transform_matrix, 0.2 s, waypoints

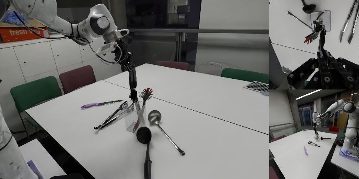R 634 -32 362, 27 -28 -92, -7 95 -31, 10. Camera 28 -656 639, 65 64 -42, 68 -73 -6
matrix: -0.960 -0.068 0.270 0.634 -0.146 0.949 -0.281 -0.032 -0.238 -0.309 -0.921 0.362; gripper: 0.010

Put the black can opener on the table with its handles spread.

matrix: -0.963 -0.091 0.255 0.623 -0.159 0.952 -0.261 -0.023 -0.219 -0.292 -0.931 0.385; gripper: 0.000
